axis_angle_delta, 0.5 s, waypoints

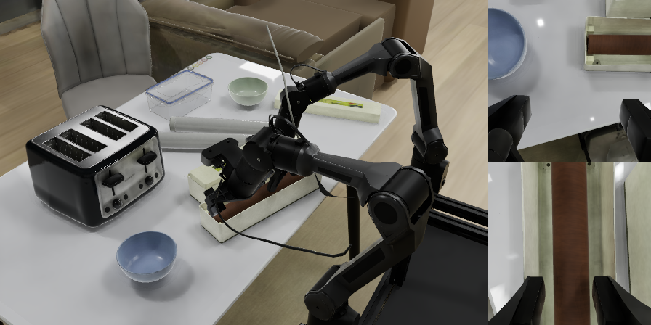R 302 24 82, 11 35 -93, 95 -32 -1, 36. L 260 235 189, 45 -15 -88, -32 -95 -1, 71. Camera -233 948 939, 43 -67 -60, -84 -54 0

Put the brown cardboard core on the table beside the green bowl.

right position: 0.1 0.2 -2.6; rotation: 0.50 -0.84 0.21 0.7; gripper: 3.6
left position: 0.0 0.0 0.0; gripper: 7.0
